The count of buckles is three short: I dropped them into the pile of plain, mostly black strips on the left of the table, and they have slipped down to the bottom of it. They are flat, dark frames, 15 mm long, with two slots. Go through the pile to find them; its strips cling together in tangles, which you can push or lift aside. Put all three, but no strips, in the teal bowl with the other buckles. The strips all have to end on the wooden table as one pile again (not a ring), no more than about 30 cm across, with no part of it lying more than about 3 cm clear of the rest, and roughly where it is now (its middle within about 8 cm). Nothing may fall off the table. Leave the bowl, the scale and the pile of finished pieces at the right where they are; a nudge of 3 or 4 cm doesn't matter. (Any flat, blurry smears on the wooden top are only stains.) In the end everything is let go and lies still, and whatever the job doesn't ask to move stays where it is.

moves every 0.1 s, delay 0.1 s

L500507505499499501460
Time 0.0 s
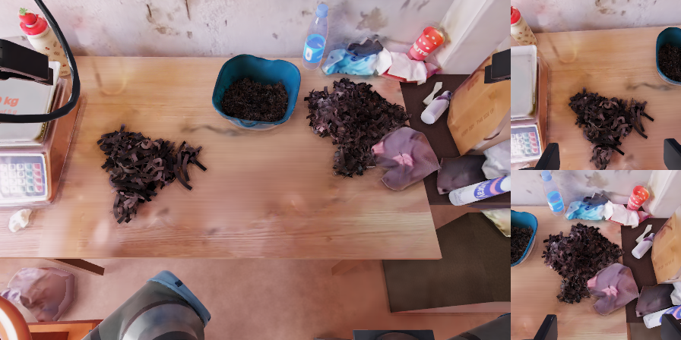C565 R589585316500586551600500499088 L427587320504588547600498495087

L499514509497498502460
L498533521494496502460
L497545529492495501460
L498558537490493500473
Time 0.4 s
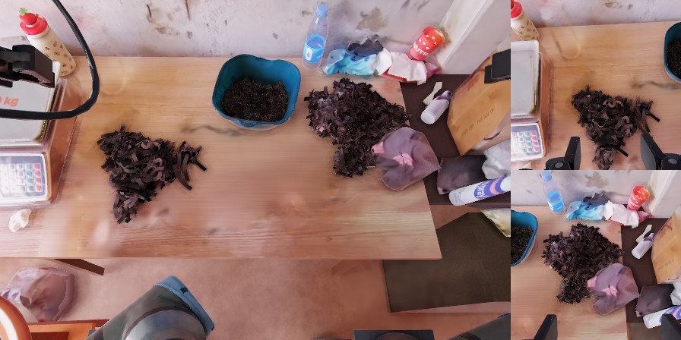C565 R589585316500586551600500499088 L427594324501590544600500498051

L497559538489493499481
L498561539489492499494
L497560538489492499500
L498561538489492499500
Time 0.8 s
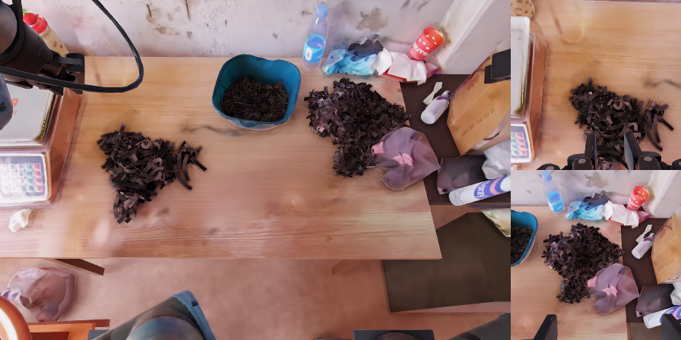C565 R589585316500586551600500499088 L426616338498595531600500508028

L497560539489493498500
L497559540489493498500
L497559540489492498500
L497560539489492498500
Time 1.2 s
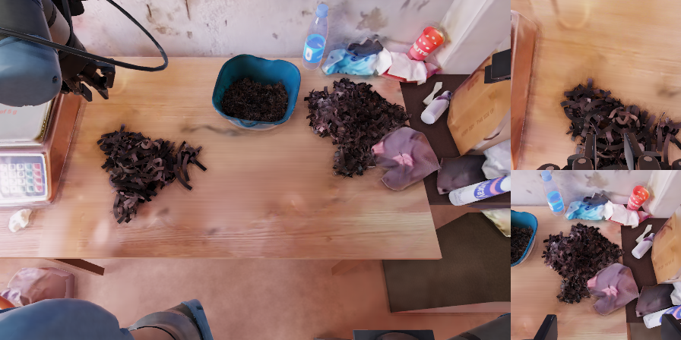C565 R589585316500586551600500499088 L425638352497599517599500517028

L497560539490492498500
L497561536491493497500
L498562533491494497500
L499562521494496498500
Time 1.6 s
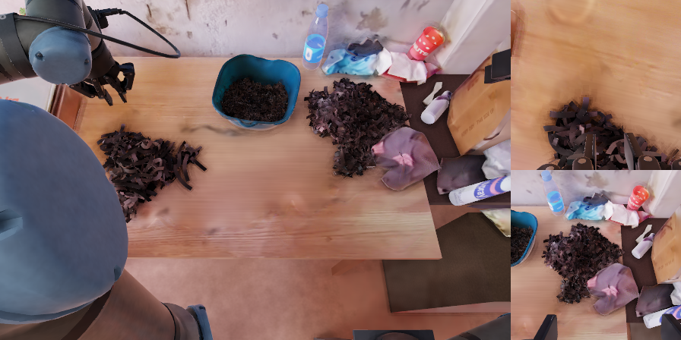C565 R589585316500586551600500499088 L425660366499600504596500527028

L500561513497498499500
L500551503
L500542501
L500526500
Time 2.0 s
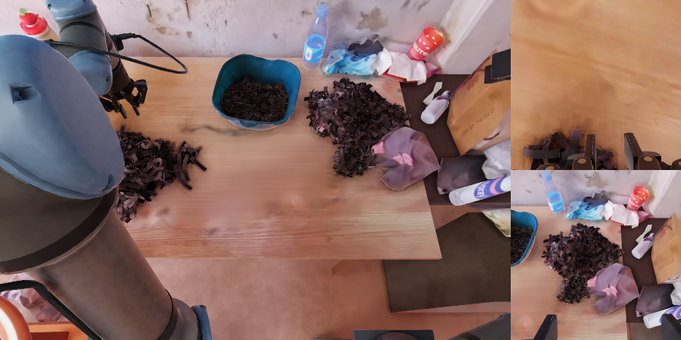C565 R589585316500586551600500499088 L424680370500600500596500529028

L500518500
L500508500
L500504499
hold
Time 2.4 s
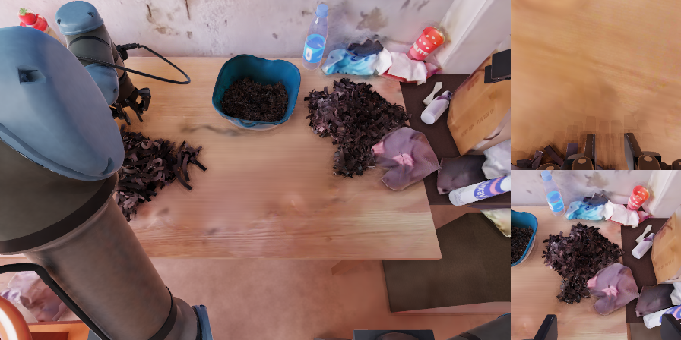C565 R589585316500586551600500499088 L424686370500600500596500529028

hold
L500501500
L500502500
L500503500
L500503500
L500503500
L500503500
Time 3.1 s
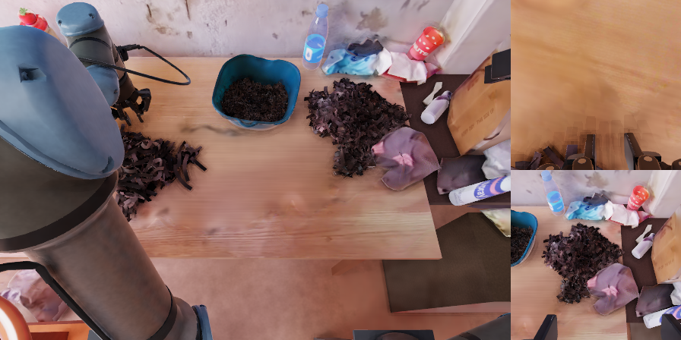C565 R589585316500586551600500499088 L424687370500600500596500529028

L500503500
L500503500
L500503500
L500503500
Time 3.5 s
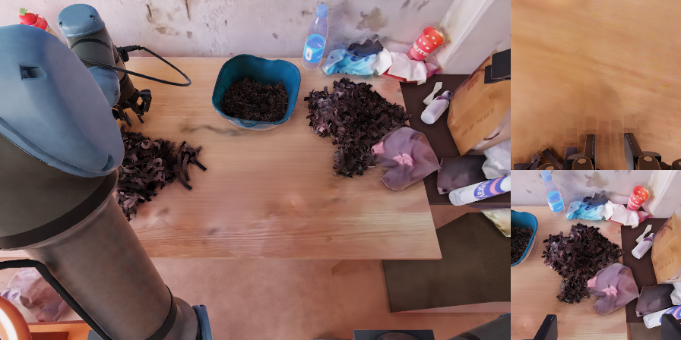C565 R589585316500586551600500499088 L424688370500600500596500529028

L500503500
L500503500
L500503500
L500503500
